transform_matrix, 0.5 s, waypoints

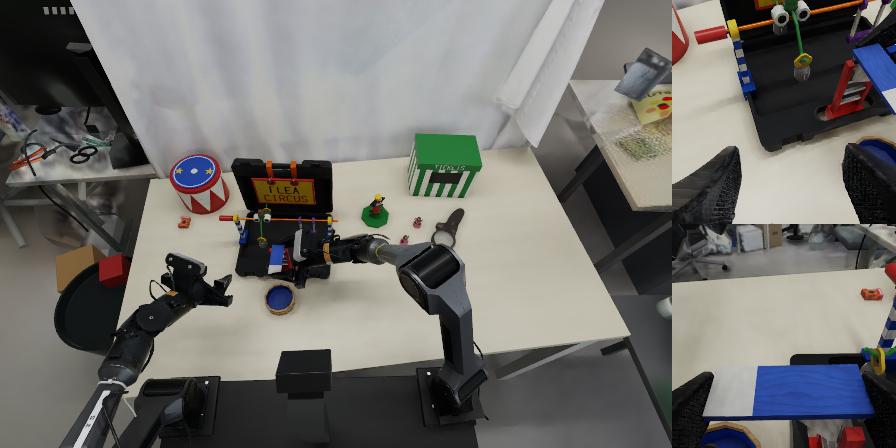R 309 94 138, 8 93 -35, 100 -9 -1, 83. L 245 233 194, 71 -29 -64, -37 -93 0, 60. Camera -112 -33 950, 54 -3 -84, -5 -100 0
right matrix: 0.040 0.996 0.084 0.309 0.348 -0.093 0.933 0.094 0.937 -0.008 -0.350 0.138; gripper: 0.083
left matrix: 0.596 -0.370 0.712 0.245 -0.234 -0.929 -0.287 0.233 0.768 0.004 -0.641 0.194; gripper: 0.060

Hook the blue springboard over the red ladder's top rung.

right matrix: 0.054 0.996 0.071 0.309 0.359 -0.086 0.929 0.094 0.932 -0.025 -0.362 0.134; gripper: 0.072
left matrix: 0.597 -0.370 0.712 0.245 -0.233 -0.929 -0.287 0.233 0.767 0.006 -0.641 0.194; gripper: 0.061
